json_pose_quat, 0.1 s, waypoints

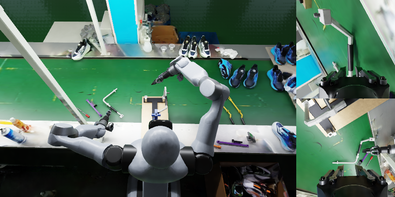R 608 29 307, 1 68 -74, -88 36 32, 29. L 519 404 20, 88 -7 -48, -40 46 -80, 24. Camera -192 33 1330, 54 2 -84, 3 -100 -1
{"right": {"position": [0.608, 0.029, 0.307], "rotation": [0.189, -0.472, 0.804, 0.309], "gripper": 0.029}, "left": {"position": [0.519, 0.404, 0.020], "rotation": [0.421, -0.433, 0.743, -0.291], "gripper": 0.024}}

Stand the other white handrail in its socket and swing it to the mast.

{"right": {"rotation": [0.188, -0.477, 0.801, 0.308], "gripper": 0.030}, "left": {"position": [0.530, 0.404, 0.014], "rotation": [0.423, -0.425, 0.746, -0.288], "gripper": 0.025}}
